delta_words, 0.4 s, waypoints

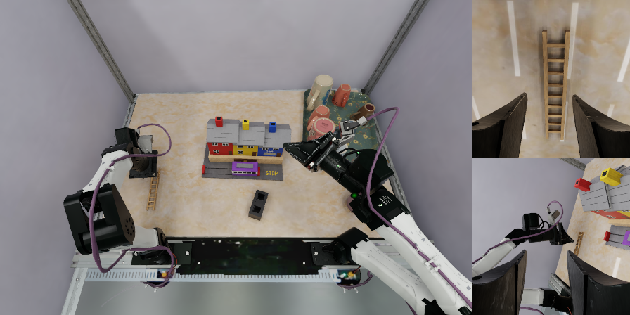R 130 541 339, -66 1 75, 31 91 26, 42. L -363 805 386, -6 94 34, 100 5 4, 46. Camera 863, -3 87 50, 100 3 0

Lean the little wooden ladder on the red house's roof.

R right 0 tipaway 0 close 1 L right 5 down 53 near 18 tipnear 12 tipright 3 open 8
